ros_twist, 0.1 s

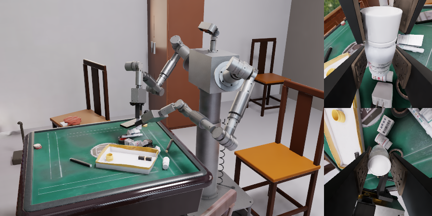R 434 14 183, 13 31 -94, -55 -77 -33, 29. L 436 33 141, 60 -59 -54, -79 -54 -28, 34. Camera 902 1674 862, -33 -88 -34, -94 35 0

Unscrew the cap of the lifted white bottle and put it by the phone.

right_twist: {linear: {x: 0.006, y: -0.008, z: 0.004}, angular: {x: -0.28, y: -0.67, z: 1.97}}
right_gripper: {position: 0.018}
left_twist: {linear: {x: 0.000, y: 0.000, z: 0.000}, angular: {x: 0.00, y: 0.00, z: 0.00}}
left_gripper: {position: 0.024}
